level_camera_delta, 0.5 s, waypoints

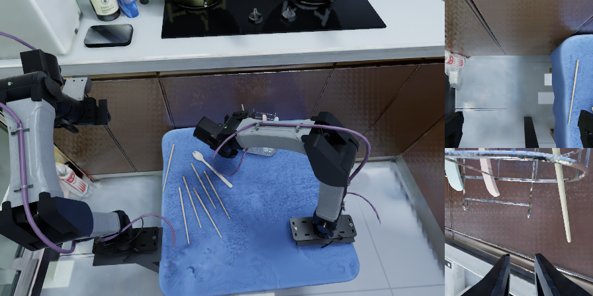R 83 635 523, 45 24 86, -89 9 44, 19. L -374 544 438, -4 89 45, 100 1 7, 90. Camera 840, -1 85 53, 100 1 0

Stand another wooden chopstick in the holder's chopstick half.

R499496500502500497501 L500500500
